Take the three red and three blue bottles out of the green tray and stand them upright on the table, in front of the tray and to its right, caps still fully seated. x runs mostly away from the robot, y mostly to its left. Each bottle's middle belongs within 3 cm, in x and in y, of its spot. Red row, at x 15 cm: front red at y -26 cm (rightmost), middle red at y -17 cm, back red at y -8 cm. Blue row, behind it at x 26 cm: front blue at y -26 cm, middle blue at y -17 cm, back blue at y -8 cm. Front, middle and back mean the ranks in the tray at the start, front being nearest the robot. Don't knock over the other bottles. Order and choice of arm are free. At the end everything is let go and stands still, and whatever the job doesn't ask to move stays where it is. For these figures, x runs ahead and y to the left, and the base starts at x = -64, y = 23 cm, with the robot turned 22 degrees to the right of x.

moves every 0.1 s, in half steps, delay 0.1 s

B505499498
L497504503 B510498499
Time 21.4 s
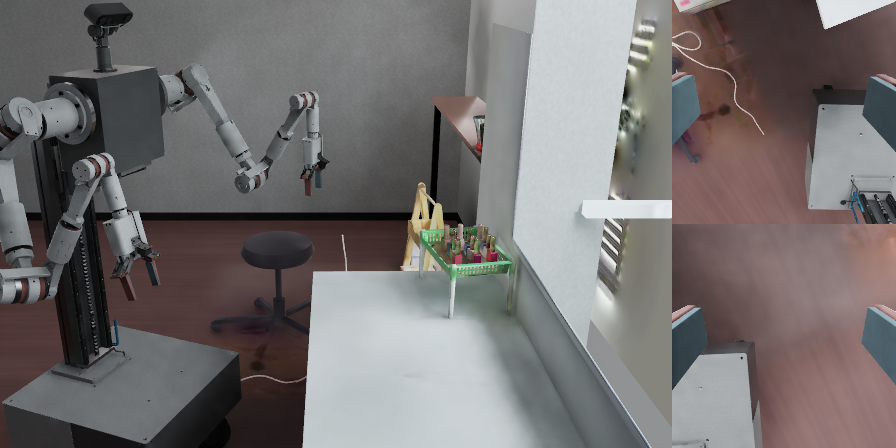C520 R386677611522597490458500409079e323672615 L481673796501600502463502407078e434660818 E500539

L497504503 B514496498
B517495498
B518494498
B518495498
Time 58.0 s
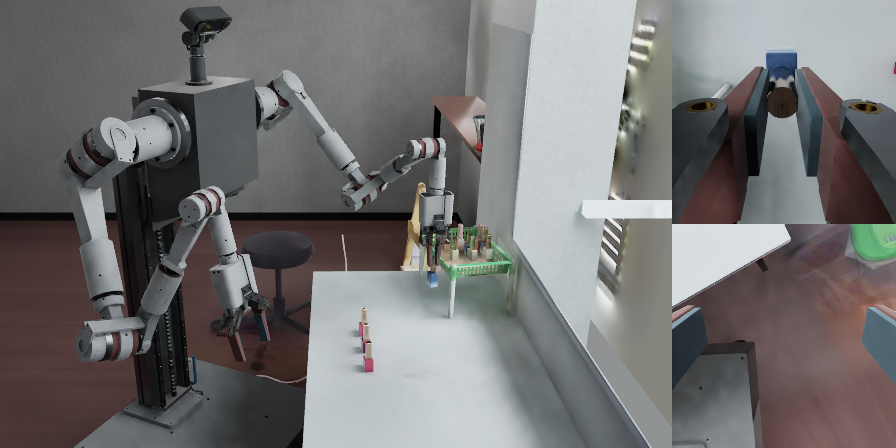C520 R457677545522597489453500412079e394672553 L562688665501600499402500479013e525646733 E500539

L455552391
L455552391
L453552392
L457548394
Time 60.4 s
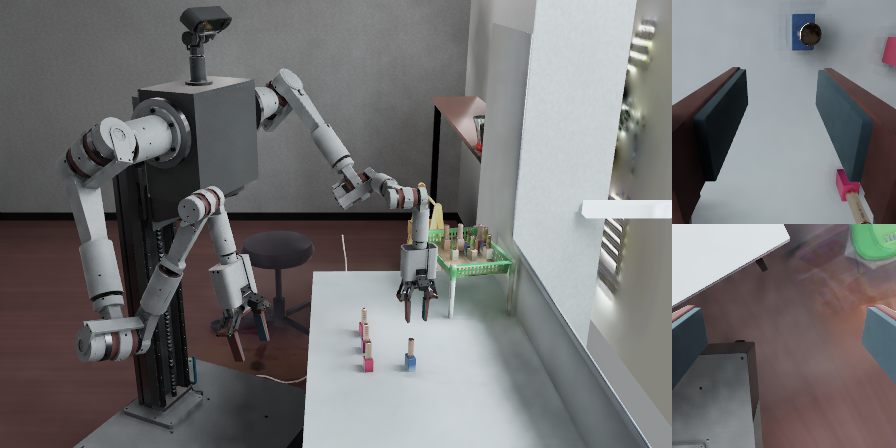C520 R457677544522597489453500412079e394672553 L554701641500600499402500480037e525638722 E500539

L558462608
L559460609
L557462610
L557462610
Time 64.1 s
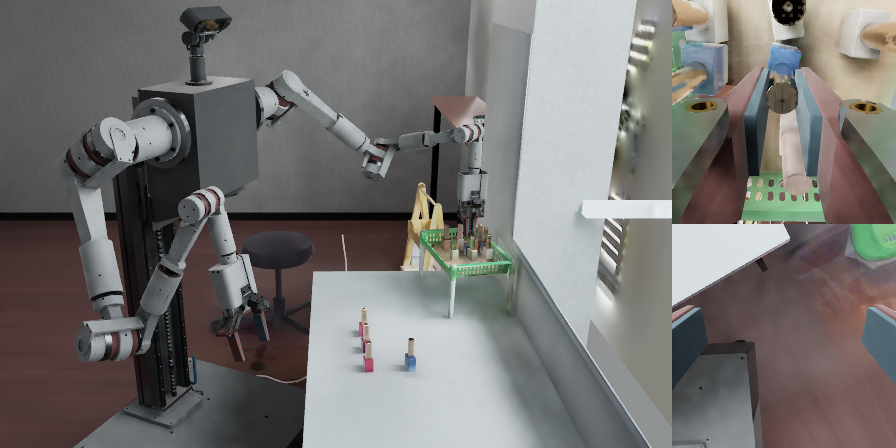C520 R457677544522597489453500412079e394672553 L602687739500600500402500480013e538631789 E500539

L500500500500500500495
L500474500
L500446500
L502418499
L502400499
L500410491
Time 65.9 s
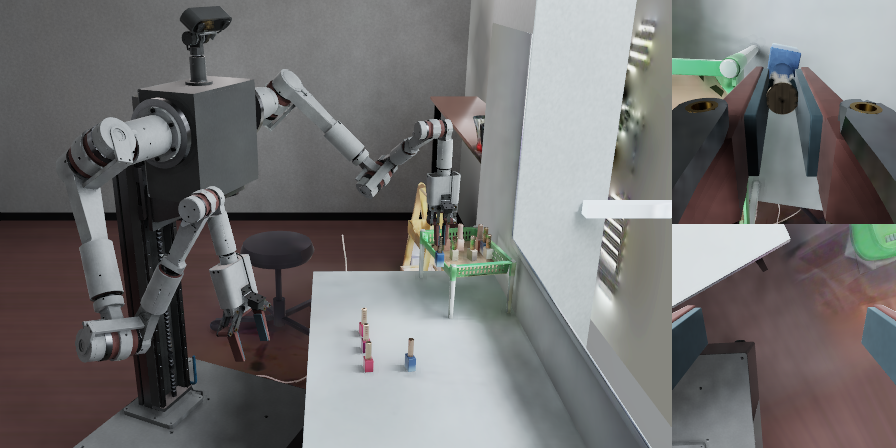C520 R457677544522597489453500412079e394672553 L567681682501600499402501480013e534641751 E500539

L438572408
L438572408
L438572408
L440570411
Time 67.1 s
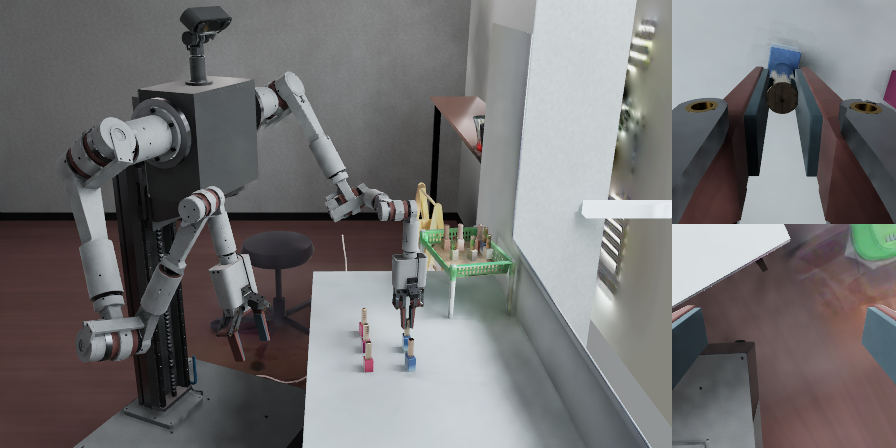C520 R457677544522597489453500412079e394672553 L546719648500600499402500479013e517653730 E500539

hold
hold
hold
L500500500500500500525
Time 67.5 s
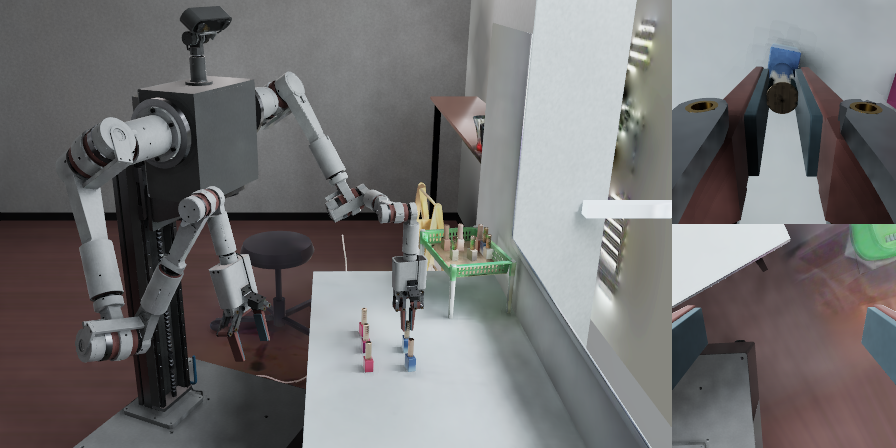C520 R457677544522597489453500412079e394672553 L546719648500600499402500479013e517653730 E500539

L499500498500500500525
L500476500500500500518
L500452500
L510436511
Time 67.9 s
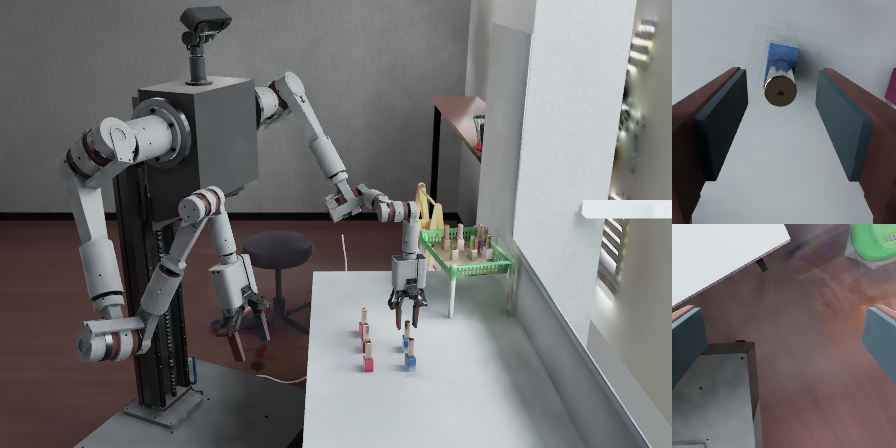C520 R457677544522597489453500412079e394672553 L546715649500600500402500480037e518653730 E500539

L519428522
L542438546
L559448569
L566450584
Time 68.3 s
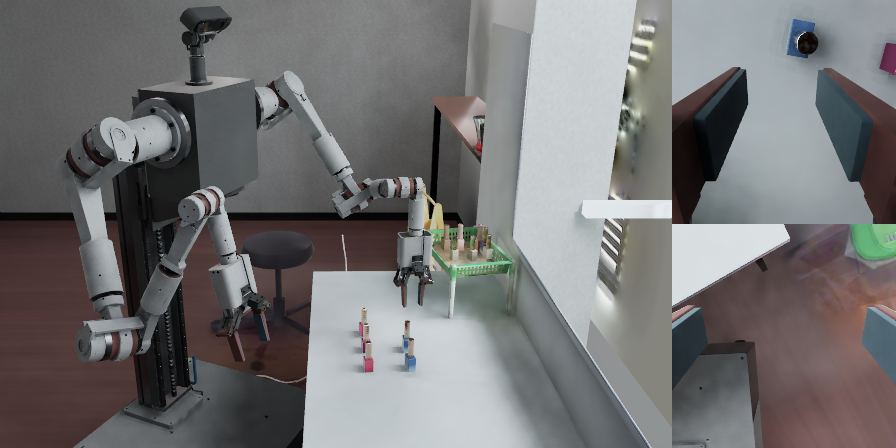C520 R457677544522597489453500412079e394672553 L555701661500600500402500480037e525649737 E500539

L570450586
L570450586
L571450588
L572454590
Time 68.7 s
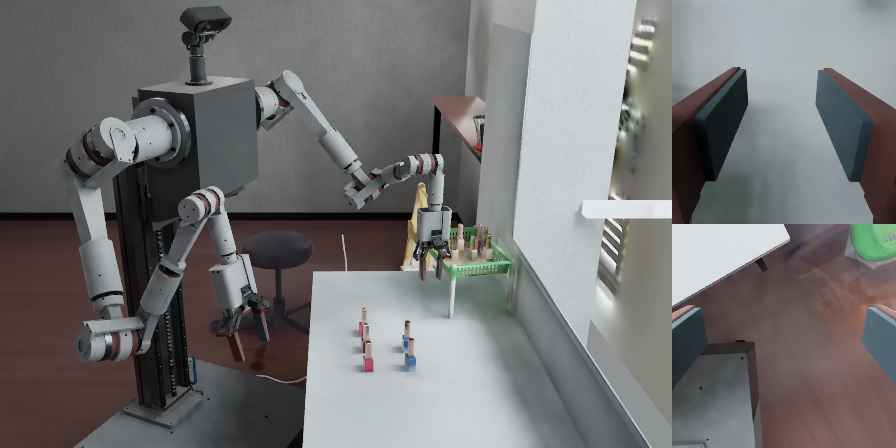C520 R457677544522597489453500412079e394672553 L568691677500600499402500480037e531645749 E500539

L572456590
L572462592
L575466593
L574468595
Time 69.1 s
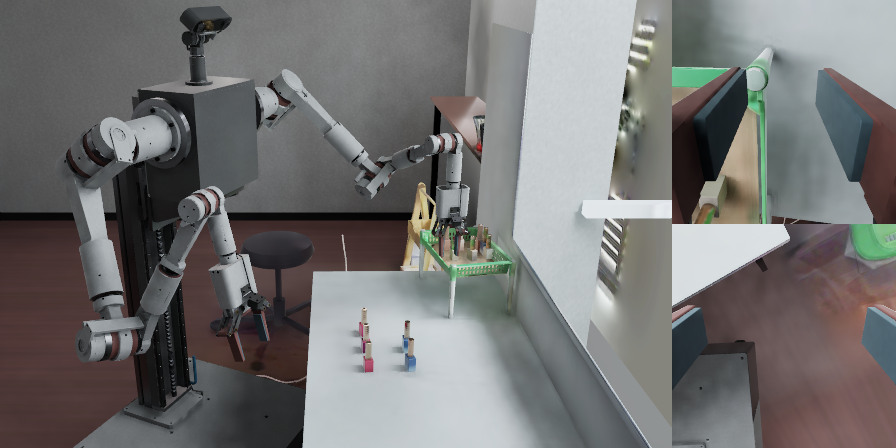C520 R457677544522597489453500412079e394672553 L583683697500600499402500481037e537638761 E500539

L574468595
L573470594
L573470594
L574472595
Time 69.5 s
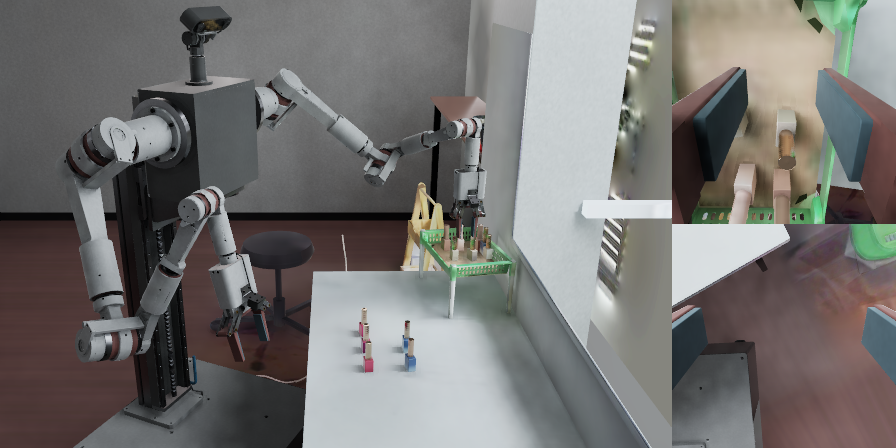C520 R457677544522597489453500412079e394672553 L599677717500600500402500481037e541630772 E500539

L574474595e514464533
L565478586e512466525
L558480574
L542484555
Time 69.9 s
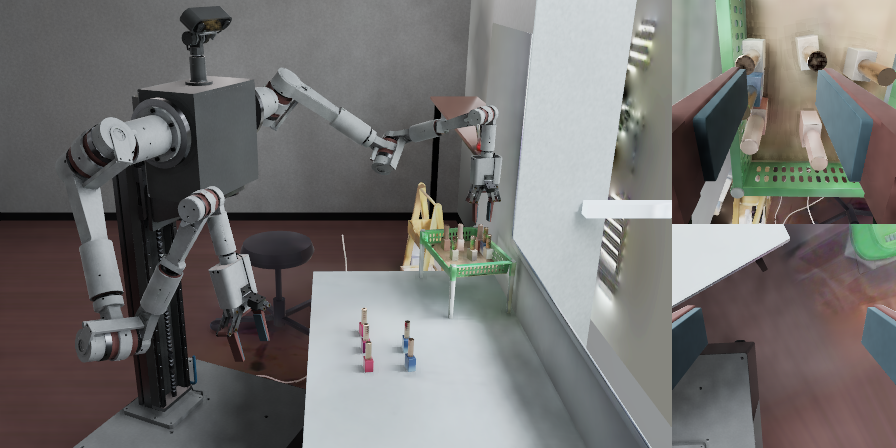C520 R457677544522597489453500412079e394672553 L613672736500600500402500481037e544623779 E500539

L529488537
L513494518
L503498505
hold
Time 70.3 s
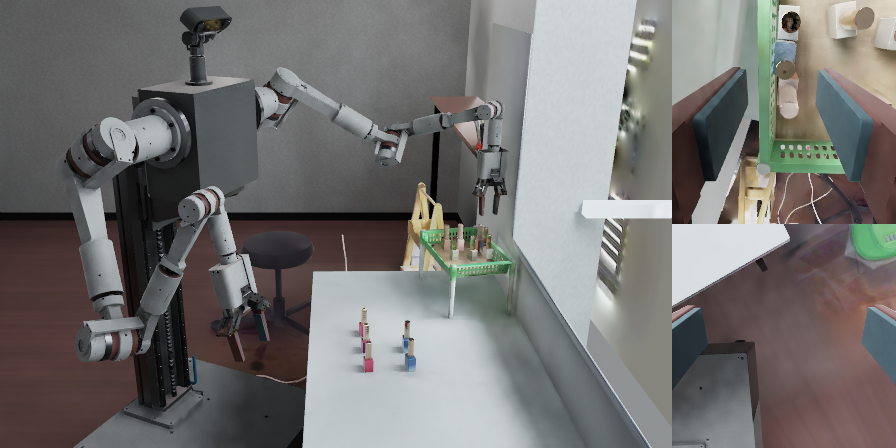C520 R457677544522597489453500412079e394672553 L617671741500600500402500480037e545620781 E500539

hold
L497522499
L495544498
L494560501
L496570500
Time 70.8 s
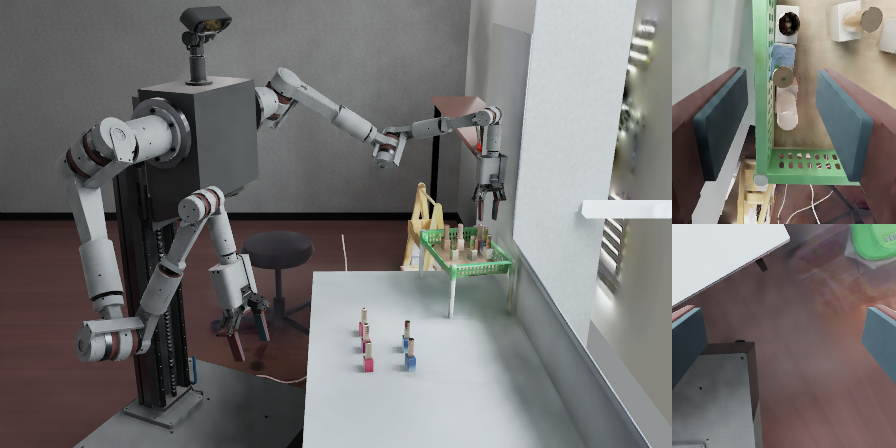C520 R457677544522597489453500412079e394672553 L616678741500600499402500480037e544623781 E500539

L498556501
L498538501
L498518501
L498506501
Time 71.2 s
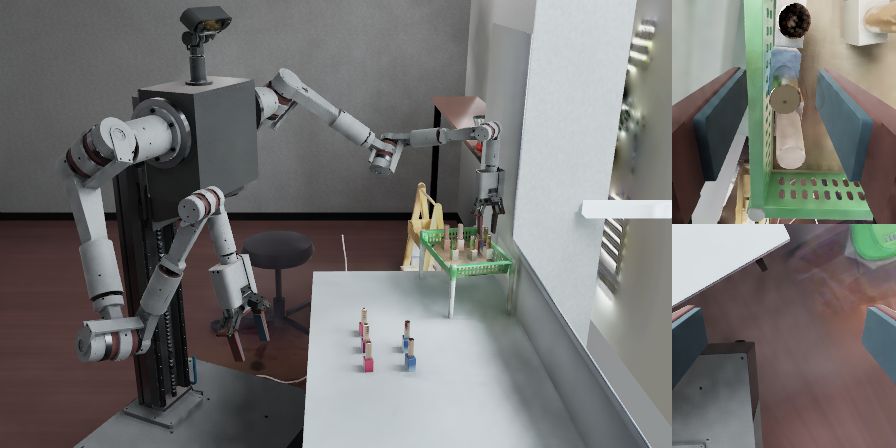C520 R457677544522597489453500412079e394672553 L616687741500600499402500480037e542627782 E500539

hold
hold
hold
L500498500500500500471
L500500500500500500471
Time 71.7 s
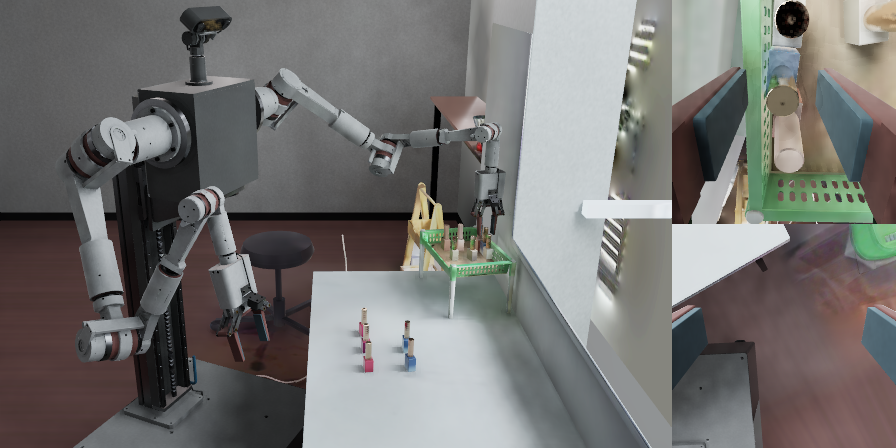C520 R457677544522597489453500412079e394672553 L616687741500600499402500480027e542627782 E500539

L500500500500500500481
L500498500500500500495
L500500500500500500495
L500500500500500500495
L500474500
L500448500
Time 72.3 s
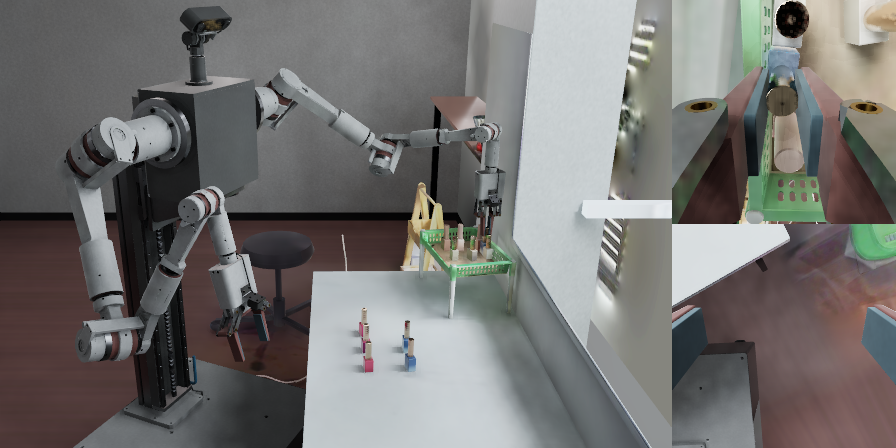C520 R457677544522597489453500412079e394672553 L616685741500600500402500480014e543625781 E500539

L502420499
L502402499
L497412495
L494426487
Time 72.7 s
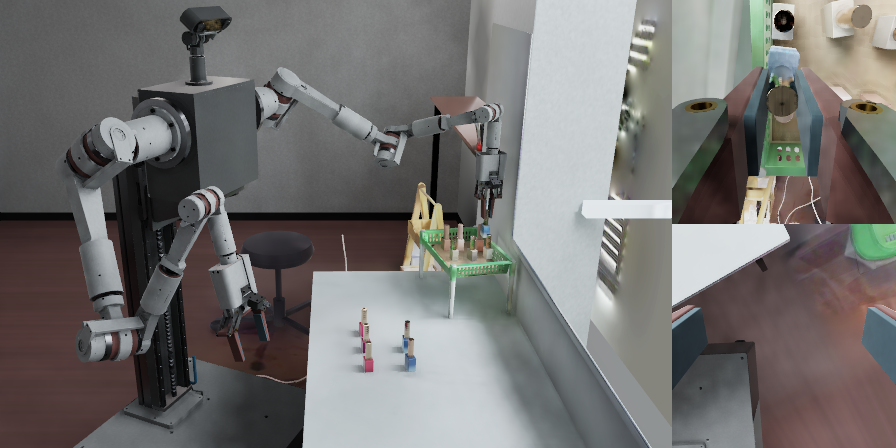C520 R457677544522597489453500412079e394672553 L615668740500600500402500480014e545620780 E500539

L468456464
L446480442
L425496421
L414502412
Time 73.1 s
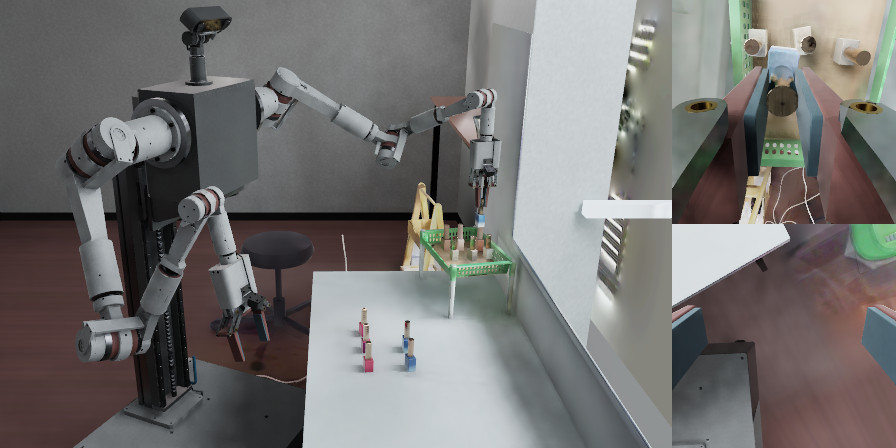C520 R457677544522597489453500412079e394672553 L605661730501600500402501479014e544622777 E500539

L412516409
L412528409e474562446
L411538412e470564441
L413542411
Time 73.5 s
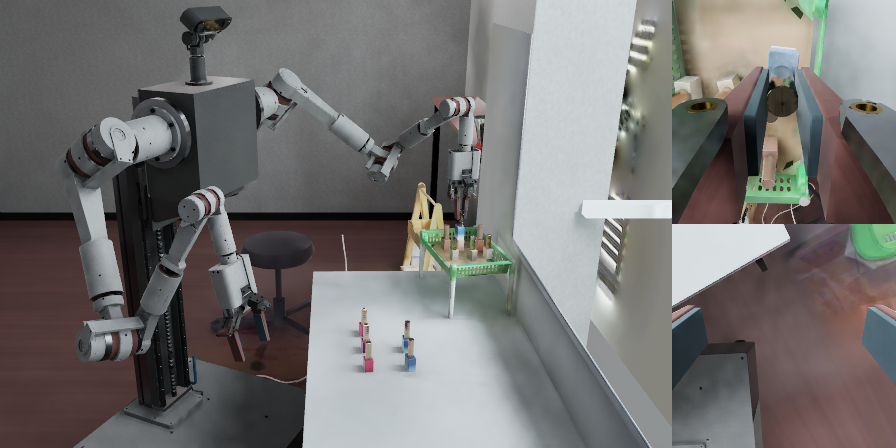C520 R457677544522597489453500412079e394672553 L586666710501600499402500479014e540634767 E500539

L415550414
L417558418
L423572426
L429582430
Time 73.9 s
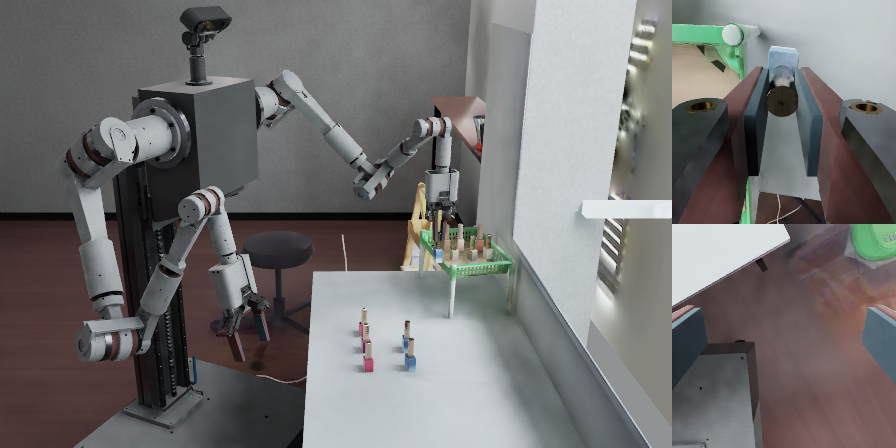C520 R457677544522597489453500412079e394672553 L568679693501600500402500480014e532645757 E500539

L428588432
L429588434
L430584436
L433580439
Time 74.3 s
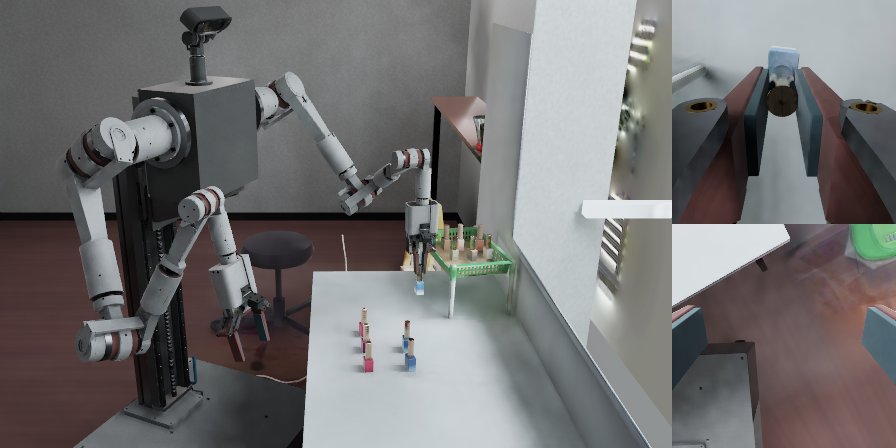C520 R457677544522597489453500412079e394672553 L552699677501600499402500480014e522656750 E500539

L449576453
L463574469
L480566485
L492558497
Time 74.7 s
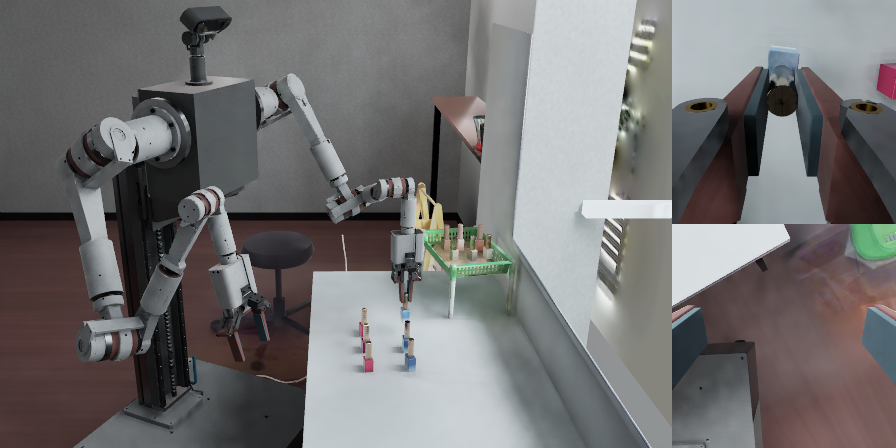C520 R457677544522597489453500412079e394672553 L546713670500600499402500480014e516661747 E500539

L499542503
L499528503
L498514501
hold
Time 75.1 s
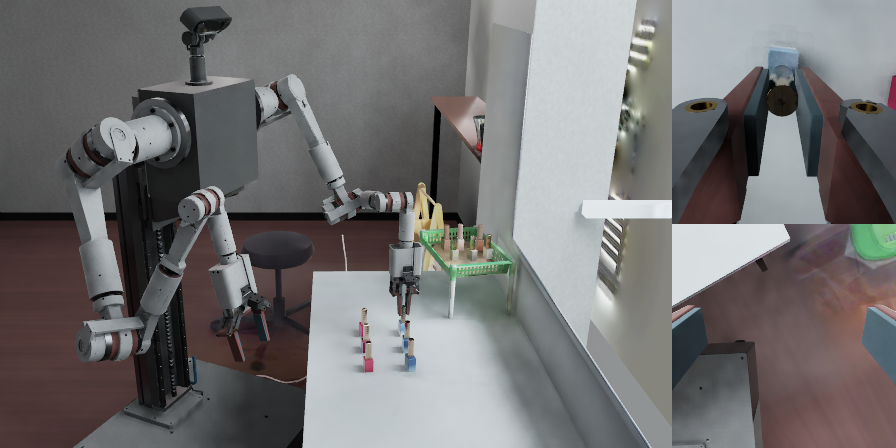C520 R457677544522597489453500412079e394672553 L546719670500600499402500480014e514663748 E500539

hold
hold
L501500502500500500525
L501500502500500500525
L500480500500500500518
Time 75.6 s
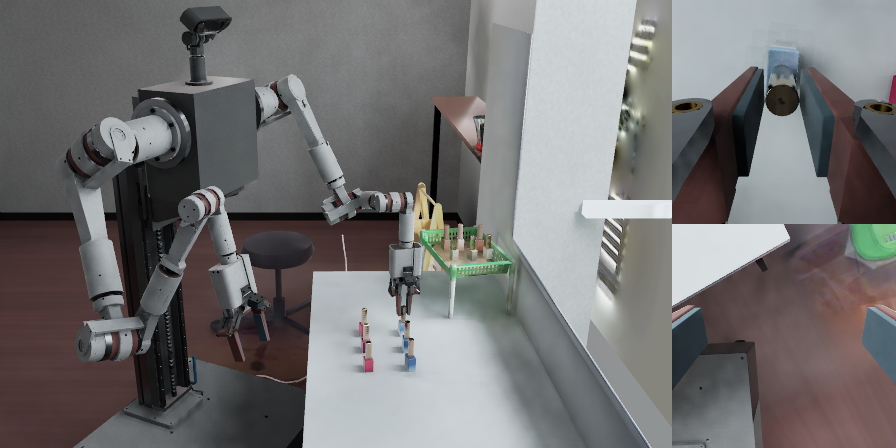C520 R457677544522597489453500412079e394672553 L546719670500600499402500480034e515662748 E500539

L500460500
L498434496
L495416494
L488420484
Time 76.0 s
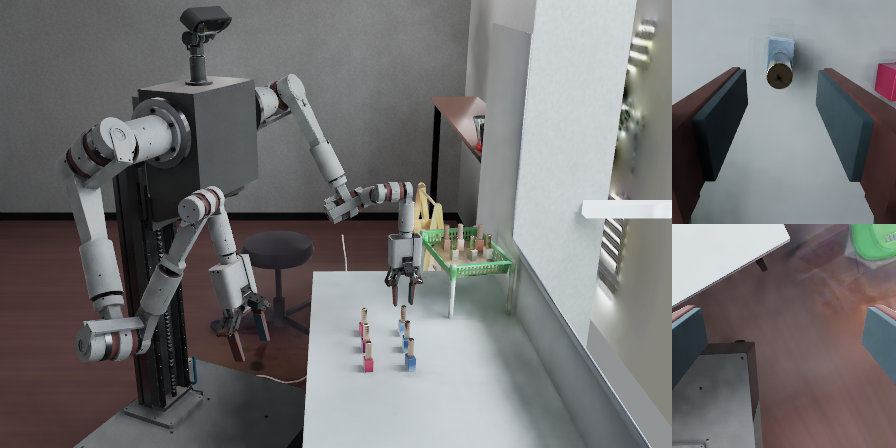C520 R457677544522597489453500412079e394672553 L545707671500600500402500480037e516660745 E500539

L481428478
L481448483
L486464485
L494482492
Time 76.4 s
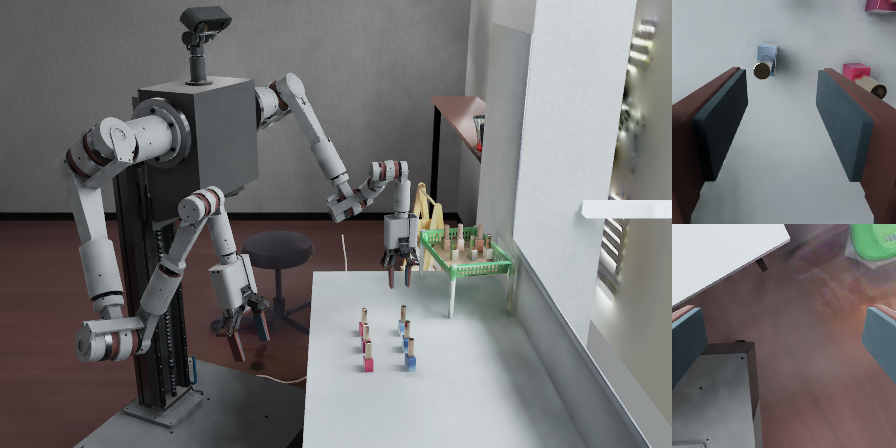C520 R457677544522597489453500412079e394672553 L541696667500600500402500480037e518657740 E500539

L498494496
hold
hold
hold
